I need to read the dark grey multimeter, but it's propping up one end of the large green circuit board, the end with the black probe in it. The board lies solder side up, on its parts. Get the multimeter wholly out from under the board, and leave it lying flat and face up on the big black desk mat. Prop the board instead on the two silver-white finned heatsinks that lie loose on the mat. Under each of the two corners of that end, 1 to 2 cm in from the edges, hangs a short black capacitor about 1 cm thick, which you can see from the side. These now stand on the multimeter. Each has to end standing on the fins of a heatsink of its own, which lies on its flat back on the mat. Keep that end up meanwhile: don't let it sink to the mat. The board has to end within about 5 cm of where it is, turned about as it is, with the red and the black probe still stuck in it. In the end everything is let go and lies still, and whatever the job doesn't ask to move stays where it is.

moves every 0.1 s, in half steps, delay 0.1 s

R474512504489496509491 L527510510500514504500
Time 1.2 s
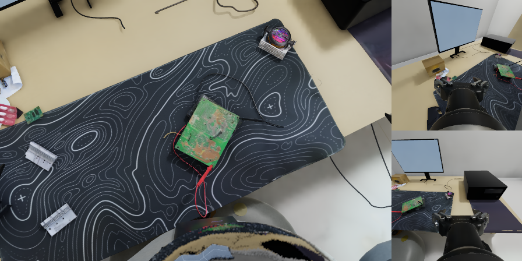C578 R608708311463560571589501546104e605664174 L389707286526559576595497470104e418666153

R449522510481490516491 L554520521497526508500
R457516510485492513494 L547516518498522506500
R459518509485494513490 L549516518500524506500
R445524510478490518491e555476541 L558522523499530508500
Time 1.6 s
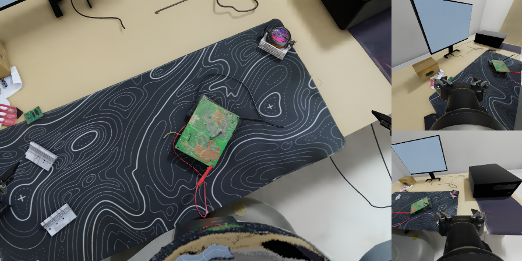C578 R600711313454563562586514550094e611664179 L397710289534561571590501456104e413665155

R457518510485492515494e555466537 L549516518498522504500
R463526507483492511490 L547516518498522504500
R448532504477490516491 L558522521497528508500
R457518508485492513494 L547518518498524506500
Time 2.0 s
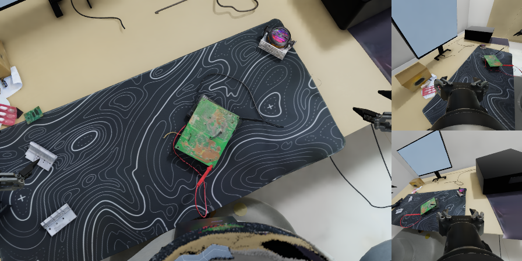C578 R591715314444565552581528552085e619660186 L406713292543563565582503443104e406664159

R459520511485494515490e546468550 L549516518500524506500e455488532
R447524512478492518491e557458567 L556522523499528508500
R466526503481492510494 L547518516498522506500
R463524505483492513490 L545518518498522506500
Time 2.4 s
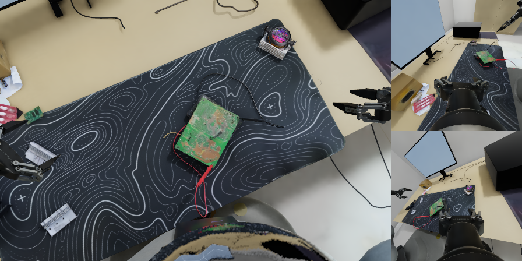C578 R580718316433563539573544552072e628655198 L418717297551566555569507428104e397662167

R449526510479490516491e536478579 L554522521497528508500
R461520511483494513494e534468569 L545516518500524506500
R465524509483494511489 L545518518500524506500
R449528510479490516491 L554524523497528508500
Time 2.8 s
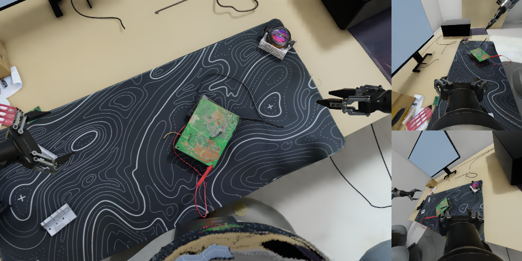C578 R570723318424560526564559549061e634651213 L428721301557570544554509416104e388661178

R461520511485492513494e512490571 L545516518498522506500
R465520513483494511490e510490573 L545516518500522506495
R451526512479490516491 L556522521497528508495
R461520511485492513494 L545514520498524506500
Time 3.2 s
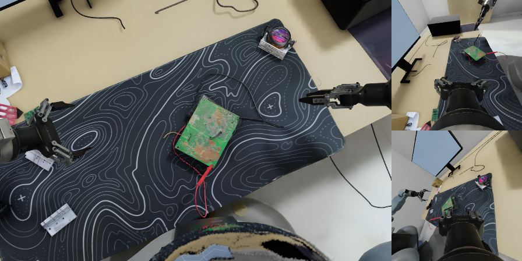C578 R559727319416554512553573544049e636651227 L439725304560573532537510408101e382662191

R465522515483494513490e494500574 L542514522500522506500
R451522514479492516491e486500593 L554522525499528508500
R465522513485494511494 L549514520500522506500
R463520513485492511490 L546512524500522506500
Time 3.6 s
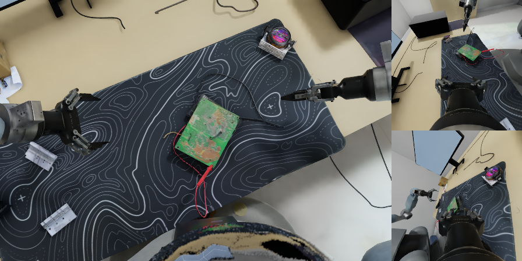C578 R549731321410545501542583536038e633653244 L449729308561577520519510402099e381666206

R453526512481490514491e467518584 L554520525497528508500
R463522513485494511494 L548514522500522504500
R467524509489494509492 L544514522500522504500e506502575
R457524507487492513493 L552522522497528508500e510500593
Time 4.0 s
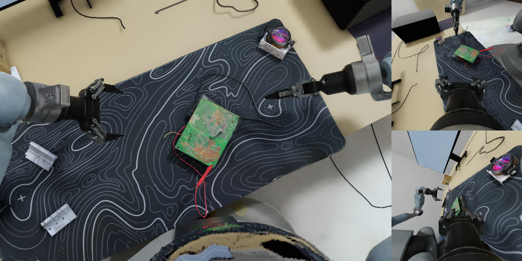C578 R541734322407536491532590530029e628657255 L458732312560579511504510401099e385672218

R462522503489494511500 L545514520498522506500
R472526502493494507500 L544514522500522506500
R464530497495494510500e458518547 L552522524499528510500
R464524495495494508500e466508543 L549514520500524506500e517488580
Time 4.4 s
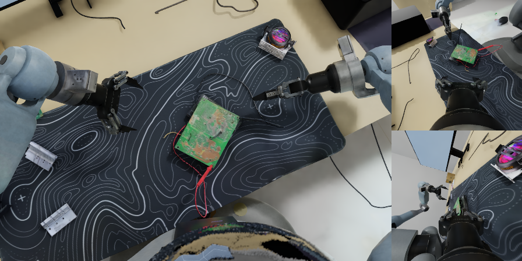C578 R532739322405526483521595524022e619664265 L468736316556583497483508402099e389673236

R473528492496492506500 L544516522498522506500e515478582
R464528493497494510500 L544524524497528510500
R467526489498494506500 L547516520500522506500
R492514497e486496521 L539516519500520506495e530482571
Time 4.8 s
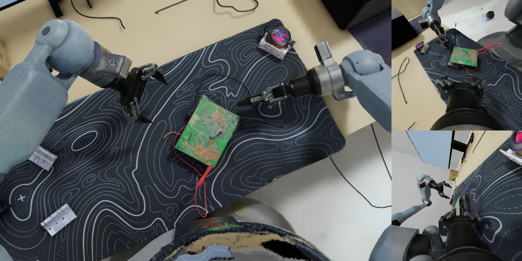C578 R523744319404518477513597523022e611668272 L479740320551585487465506407099e396672253

R505504506e500484520 L539520519497524508495e534472579
R504504502 L542516522497522508500
R502504502 L521510514500512504500
L513510511500510504500
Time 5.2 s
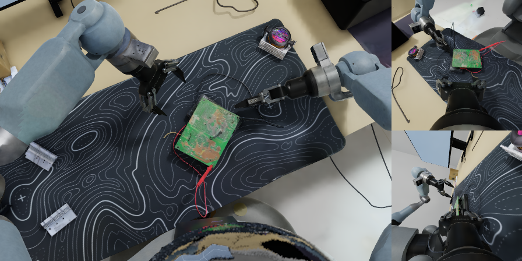C578 R523745319405519477513597522022e609667275 L488742323545587479451504413095e403669266

L517512509500510504500e514468545
Re501484516 L525508510500510504500e512460549
Re500480520 L507510511500510506500
R504504496 L511506507500508502500
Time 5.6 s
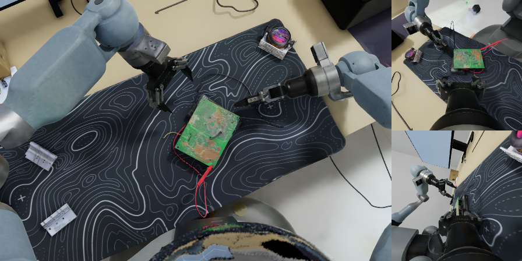C578 R523744320404518477513597522022e609666276 L491744325541588475445502416095e406664273

L510506505498506502500e508476527
L508504505e506468529
L503504508502504504500
Re499484518 L506506504500506504500
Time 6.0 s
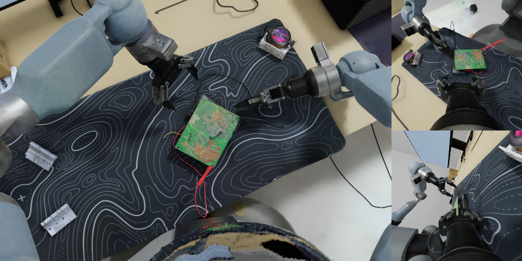C578 R523745319405519477514597522022e609665277 L494745326540588473442501418095e408661278

Re499482518 L510504503500506502500
R502502496 L504502504e503478516
Le497478512
L492502503
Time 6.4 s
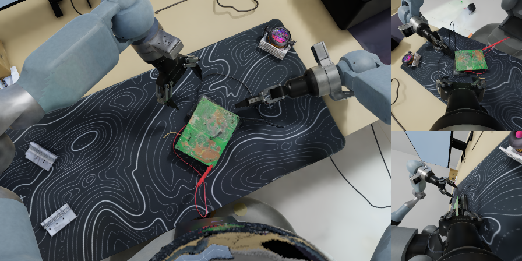C578 R523745320405519477514596523022e609663279 L496746326538588472440501420095e411659280

L496502502
hold
hold
hold
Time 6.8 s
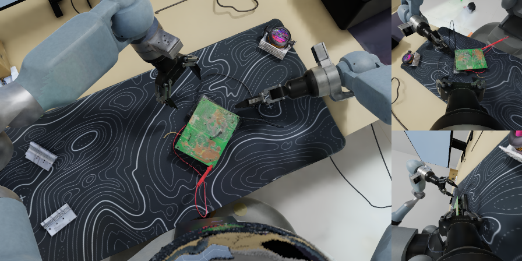C578 R523745319405519477514597522022e609663279 L495746327538588472440500420095e410658281

hold
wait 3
R484500499502502502495 L506516495
R466500495502502502495 L515532487
R459500491500500502493 L520542478
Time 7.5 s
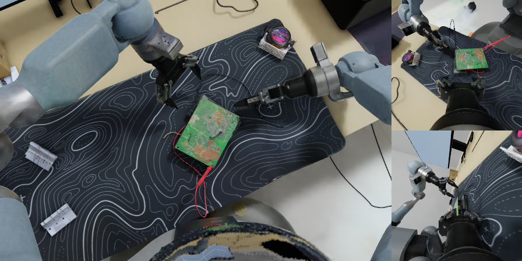C578 R521745320404519478514596523019e609663279 L496747326538588473440501420095e411658281

R461498491 L520540478e510504503
R467500491 L518540479e510502505
R473504492 L515540483
R481502492e493494513 L511524489
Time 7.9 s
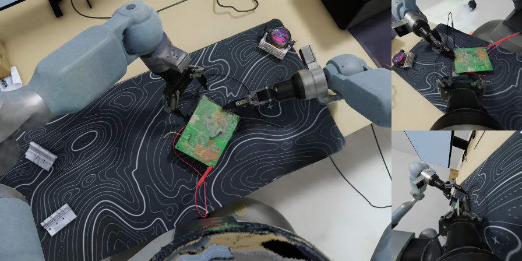C578 R515745319404518478513596524014e608664279 L499755323538588472440501420095e413660281

R488502495e495490514 L505510492
R495496492
R493486489
R493478487498500500494 Le497486508
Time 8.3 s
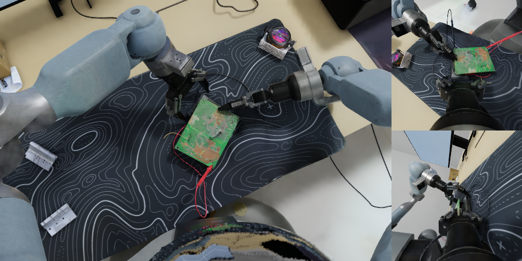C578 R512745318404519478513596523014e608663280 L500758322538588472440500420095e414661281

R491476489498498500494 Le497484508
R489472491500498502495 L496500502
R491472491
R493478491504500500494e516472505 L500500498500498500460
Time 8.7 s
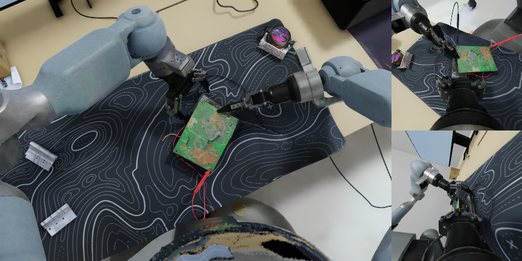C578 R511741315404519478514596523005e612659279 L500758322537588472440500420095e414659282

R493482493508500499500e515470507 L500500498500498500460
R493486489506498497500 L500500498500500500470
R493488489504500498500 L500500500500500500485
R493492489504500498500 L500500500500500500485e499486508
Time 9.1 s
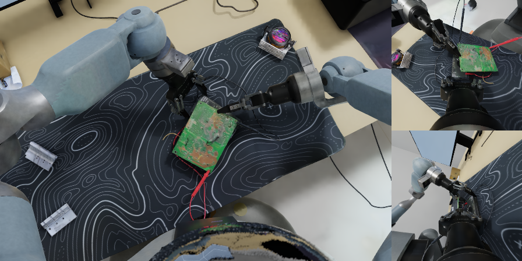C578 R511739314405522479516595527002e615655279 L500758322538588472440500420070e414659282

R493494489 L500500500500500500485e499486510
R493494489502498500498
R493494489504498498498e503484506
R495496492e503484508
